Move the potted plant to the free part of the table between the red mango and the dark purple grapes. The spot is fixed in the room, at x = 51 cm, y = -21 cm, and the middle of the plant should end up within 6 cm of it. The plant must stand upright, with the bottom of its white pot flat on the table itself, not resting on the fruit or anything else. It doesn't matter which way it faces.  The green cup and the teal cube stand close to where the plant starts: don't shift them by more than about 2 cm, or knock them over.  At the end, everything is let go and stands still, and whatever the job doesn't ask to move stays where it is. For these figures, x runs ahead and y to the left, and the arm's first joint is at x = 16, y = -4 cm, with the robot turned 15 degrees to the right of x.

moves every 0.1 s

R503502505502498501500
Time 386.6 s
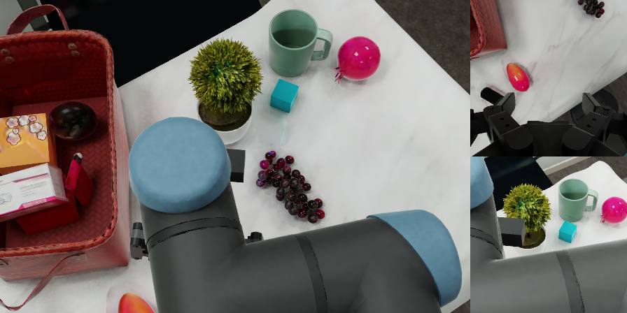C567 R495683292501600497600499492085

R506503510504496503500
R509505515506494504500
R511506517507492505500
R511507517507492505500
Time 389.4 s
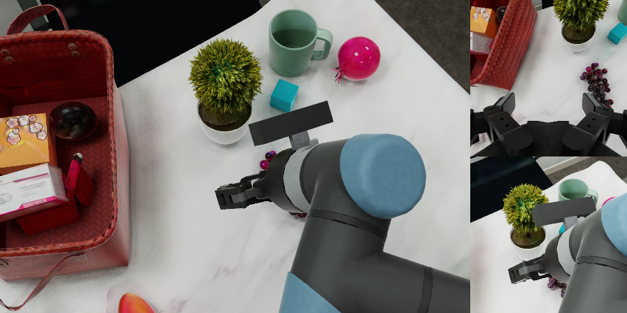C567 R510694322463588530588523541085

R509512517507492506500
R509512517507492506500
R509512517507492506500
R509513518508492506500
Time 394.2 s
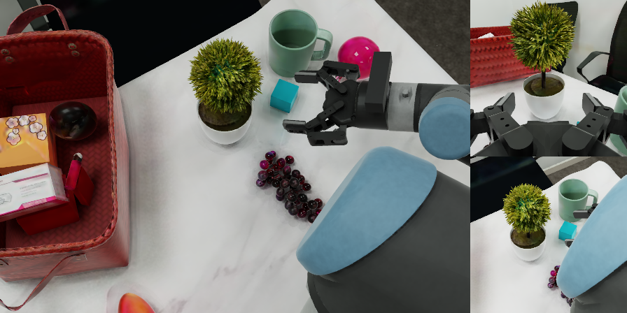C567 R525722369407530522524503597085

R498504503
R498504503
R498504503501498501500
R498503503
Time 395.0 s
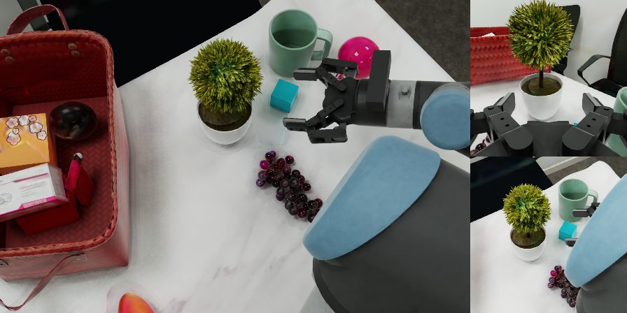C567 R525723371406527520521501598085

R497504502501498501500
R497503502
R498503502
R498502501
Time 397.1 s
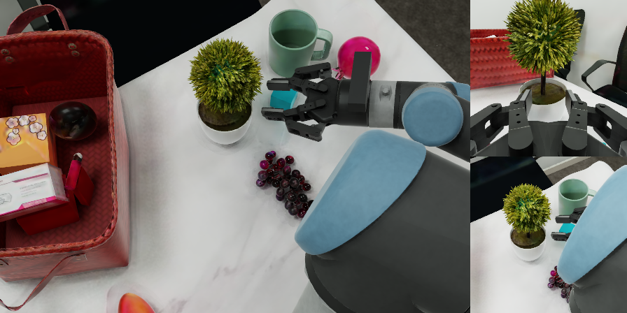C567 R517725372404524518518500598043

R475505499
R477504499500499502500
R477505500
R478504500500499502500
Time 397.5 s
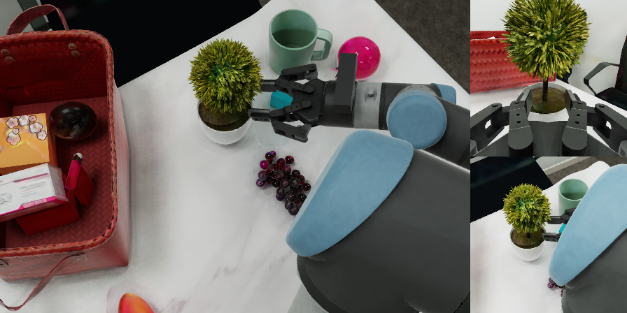C567 R511726372404522517518500598043

R479504501500499502500
R480504501500499502500
R482504501500499502500
R483504501
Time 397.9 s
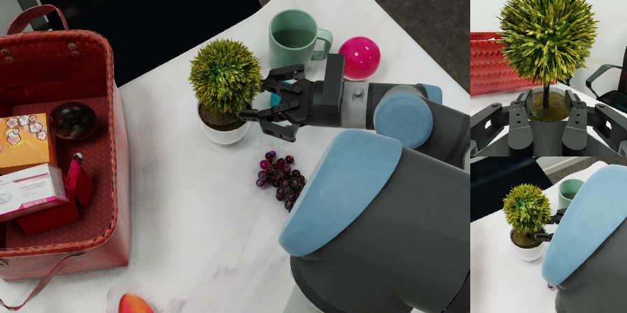C567 R507726372404520517517500599043

R486504500500499502500
R487504500
R489503500
R489503501
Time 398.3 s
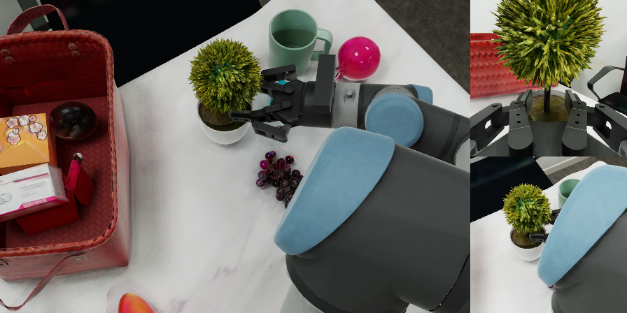C567 R504727372403519516516500599043

R490502501
R491502501
R492502500
R492503500
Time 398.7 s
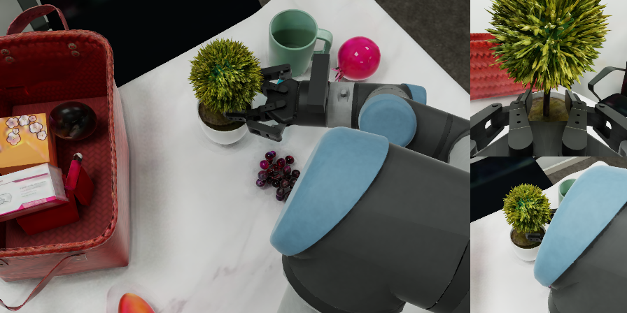C567 R501727373403519516516500599043

R493503500
R494503500
R494502500
R495502499
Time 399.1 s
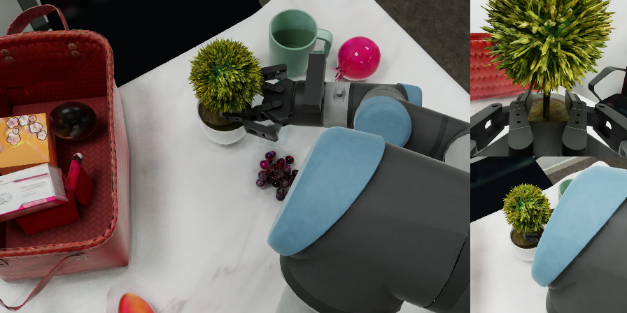C567 R500728373403519516516500599043

R495502499
R495502499
R495502499
R495502499
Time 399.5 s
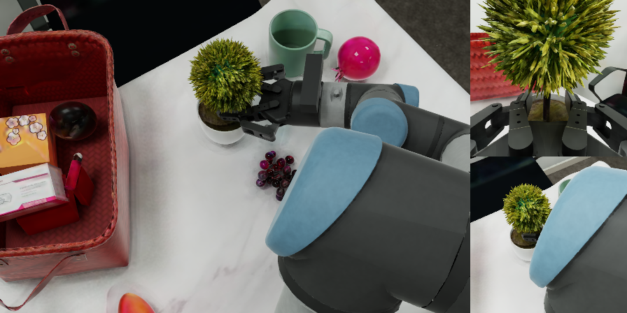C567 R499728373403519516516500599043

R496502499
R496502500
R496502500
R495502500
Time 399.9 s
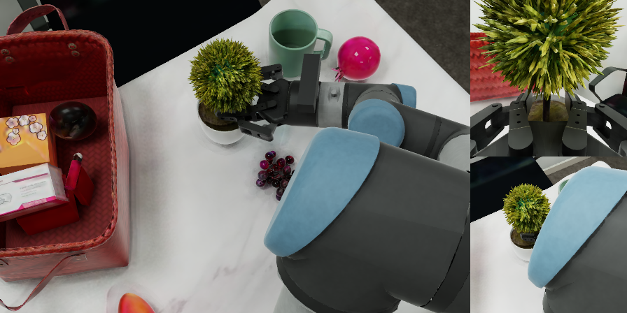C567 R498728373403519516516500599043

R496501499
R497501499
R498501499
R498501499
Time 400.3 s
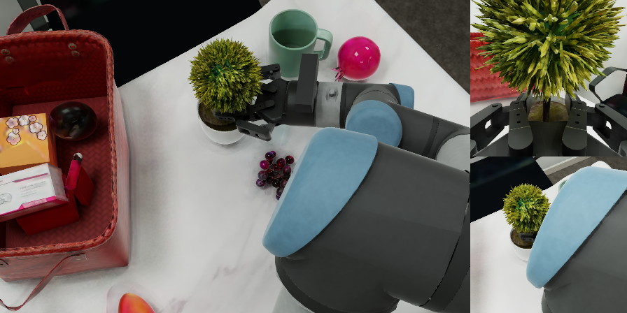C567 R497728373403519516516500599043

R499501499
hold
hold
hold
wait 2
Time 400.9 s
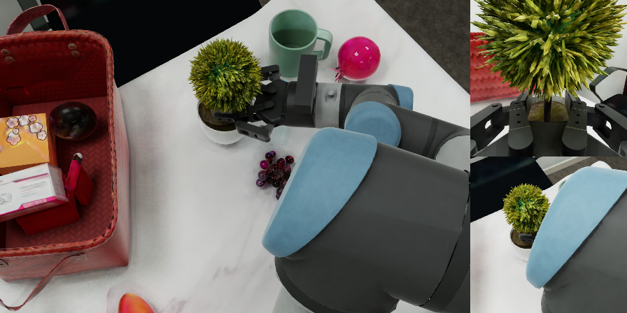C567 R497728373403519516516501599043

R500500500500500500460
R500500500500500500460
R500500500500500500460
hold
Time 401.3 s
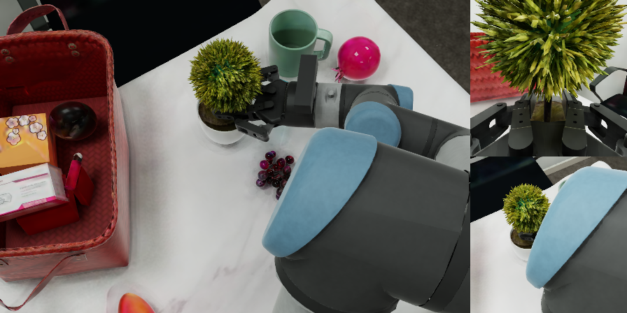C567 R497728373403519516516501599035

R500500500500500500465
R500500500500500500479
R500500500500500500491
R500500500500500500491
R500500500500500500491
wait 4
R500494499
R500488499
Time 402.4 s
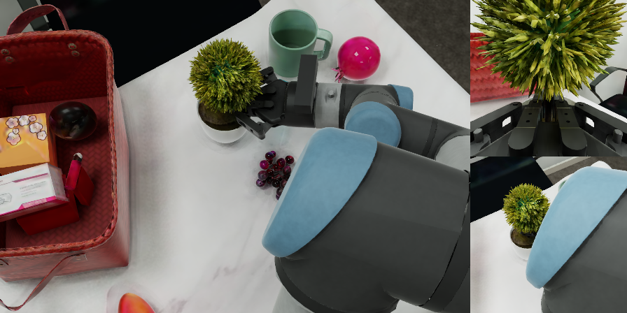C567 R497728373403519516516501599009

R500482498
R500478498
R500476497
R501475496
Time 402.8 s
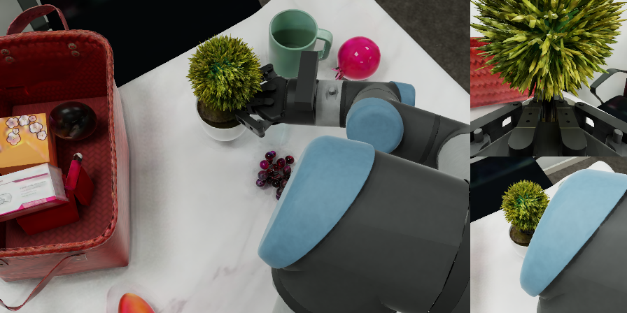C567 R497724372403519516516501599009

R501474495
R501474494
R501474492
R501475491
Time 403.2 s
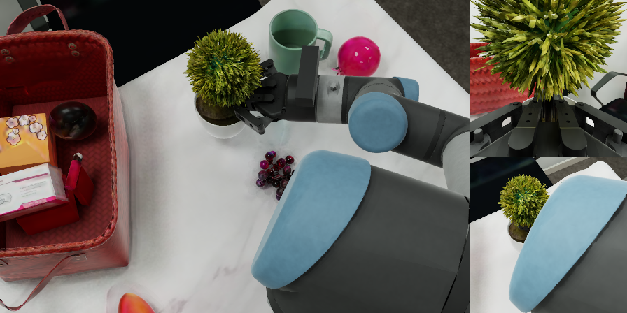C567 R496719371403519515516501599009

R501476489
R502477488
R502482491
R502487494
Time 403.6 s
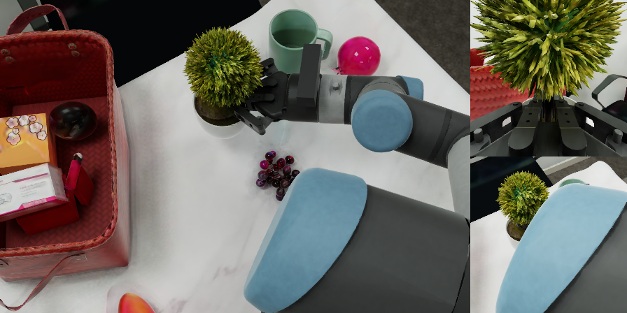C567 R496714368403519515516501599009

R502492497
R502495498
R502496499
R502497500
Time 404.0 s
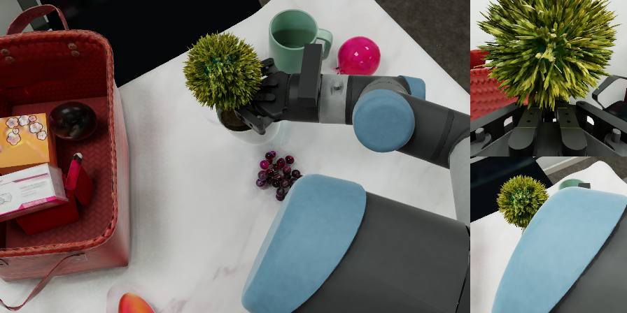C567 R496713367403519516516501599004

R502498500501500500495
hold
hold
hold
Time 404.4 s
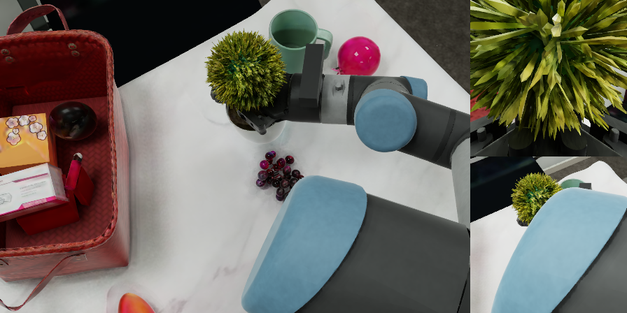C567 R497712367403519516516500599001

hold
hold
R498500495
R496501489
R495501483
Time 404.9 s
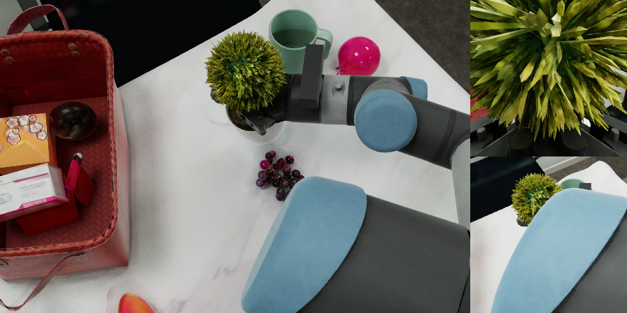C567 R497712366403519516516500599001

R494501479
R493501477
R493501476
R493501475
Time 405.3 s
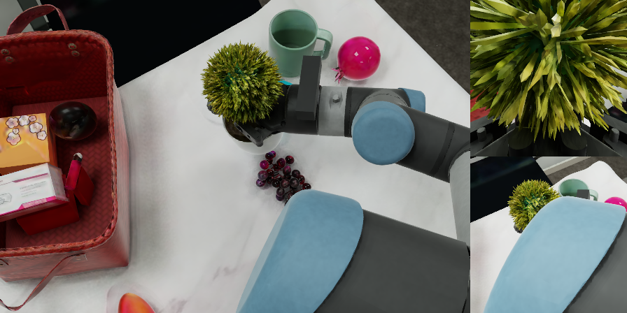C567 R495712361403519516516500599001

R494501478
R494501478
R494501478
R493501477500499501499
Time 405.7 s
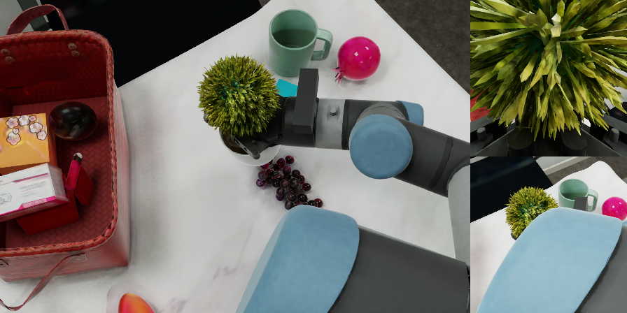C567 R494712356403519516516500599001

R493502476
R493502475
R493502474500499502499
R493502474
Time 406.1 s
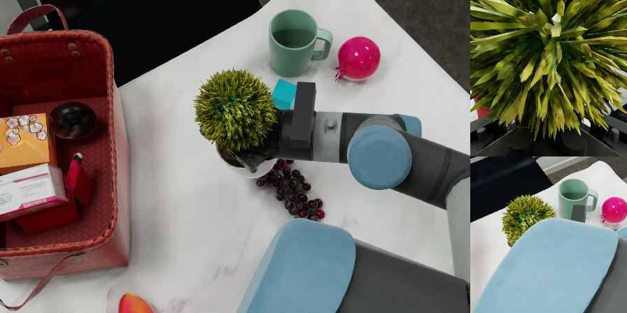C567 R493712351403518515515500599001

R494502478
R493502478500499502499
R493502478500498503499
R493502476500498503499
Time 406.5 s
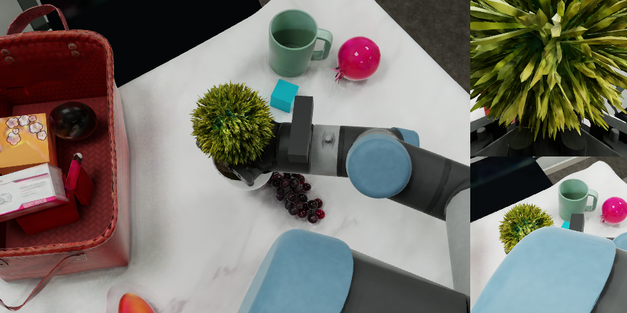C567 R492713346402516514514500599001

R493502475500497504499
R493502474500497504499
R493503474500497504499
R493503474500497503499
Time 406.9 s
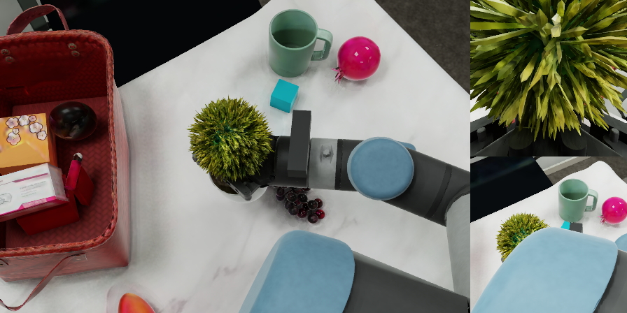C567 R490713340402513512512500599001

R493502478500498503499
R493503478500498503499
R493503478500498503499
R493503476500498503499
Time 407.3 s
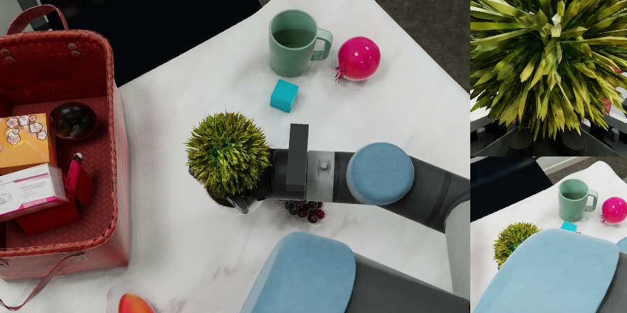C567 R489714335401511510510500600001

R493503475500498503499
R493503475500498504499
R493504475500497504499
R493504475500497504499
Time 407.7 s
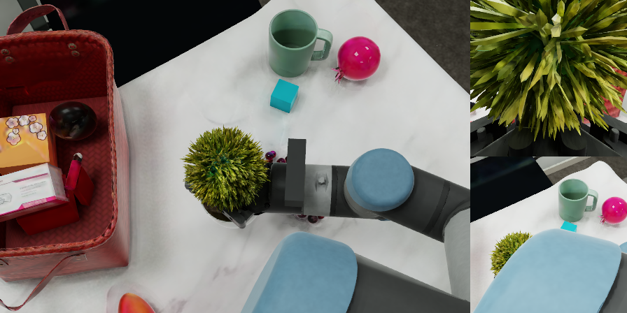C567 R488714329401508508508500600001

R494504478499498503499
R494504479499498503499
R494504480499498503499
R494504482499498503499
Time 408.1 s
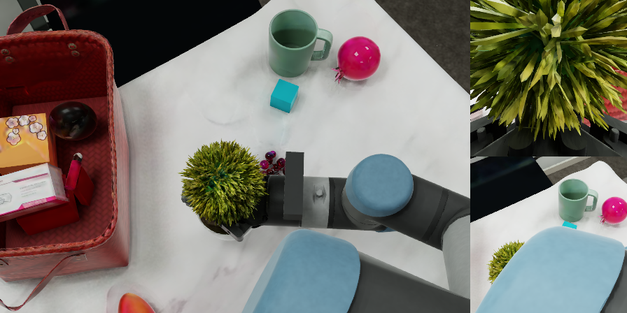C567 R487715325400506506506500600001

R495503483500498503499
R495503484
R496503485
R496503486
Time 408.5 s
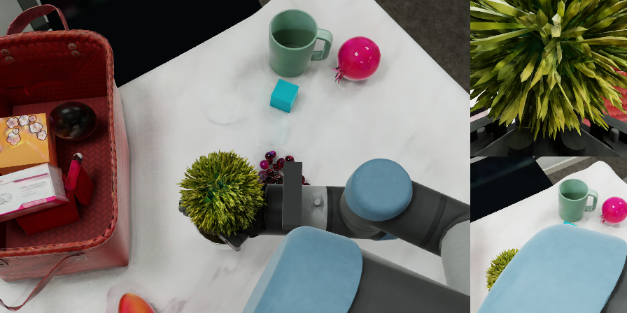C567 R486715321400504505505499600001

R496503488499499502499
R497503489
R497503490
R497503490
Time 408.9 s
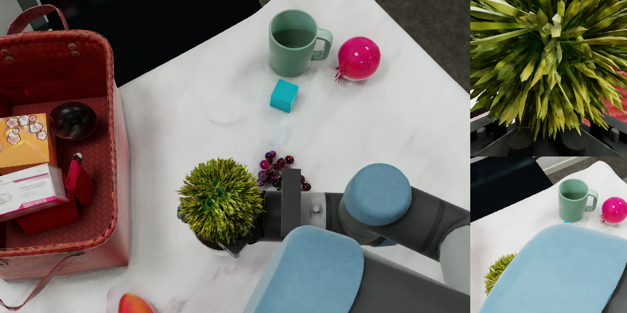C567 R485716319400502504504500600001

R497502491
R497502492499499501499
R498502493
R498502493
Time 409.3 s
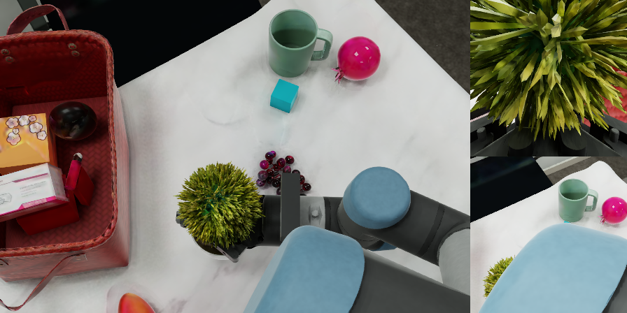C567 R485716317400502504504500600001

R498502493
R498502493500499501499
R498502494
R498501494
